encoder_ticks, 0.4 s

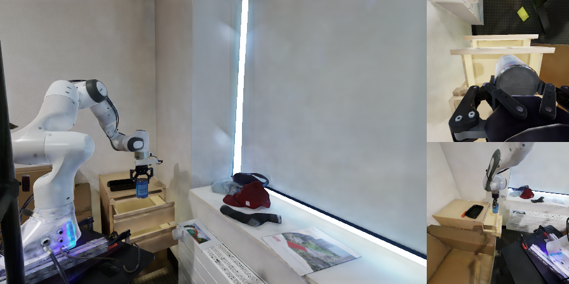R joints 44 40 -28 -108 30 141 -62, 597 184 88, -1 1 -100, -85 52 1, 75. Camera -399 -800 540, 89 43 -13, 44 -90 2
2553,2507,1726,819,2388,3649,1343,75

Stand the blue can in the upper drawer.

2539,2593,1767,891,2400,3673,1360,35
